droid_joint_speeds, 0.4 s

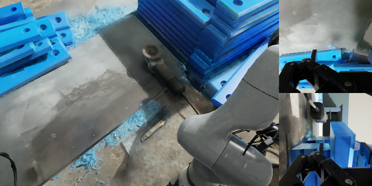R joints -70 40 -36 -138 66 67 -91, 143 -556 88, 96 28 0, 0 0 100, 66. L joints 2 -64 8 -162 4 125 8, 343 316 365, 46 -1 -89, 3 100 1, 88. Camera -86 37 937, 48 -29 -83, -52 -86 0

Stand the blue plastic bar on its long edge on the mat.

[-0.01, 0.03, 0.05, 0.15, 0.09, -0.03, 0.13, 0.25, 0.00, 0.00, 0.00, 0.00, 0.00, 0.00, 0.00, 0.00]
